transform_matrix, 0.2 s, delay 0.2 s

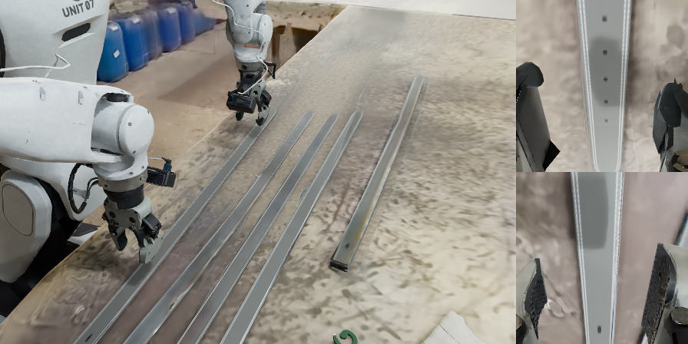R 315 -153 64, 0 0 -100, 100 7 0, 57. L 267 402 65, 0 1 -100, -100 -9 0, 56. Camera 759 -579 606, -36 75 -55, 90 43 0
right matrix: -0.075 0.997 -0.001 0.315 0.997 0.075 -0.003 -0.153 -0.003 -0.002 -1.000 0.064; gripper: 0.057
left matrix: 0.093 -0.996 0.004 0.267 -0.996 -0.093 0.011 0.402 -0.011 -0.005 -1.000 0.065; gripper: 0.056

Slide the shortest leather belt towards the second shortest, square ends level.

right matrix: -0.073 0.997 -0.001 0.315 0.997 0.073 -0.003 -0.154 -0.003 -0.001 -1.000 0.037
left matrix: 0.093 -0.996 0.003 0.267 -0.996 -0.093 0.008 0.401 -0.008 -0.004 -1.000 0.037; gripper: 0.057
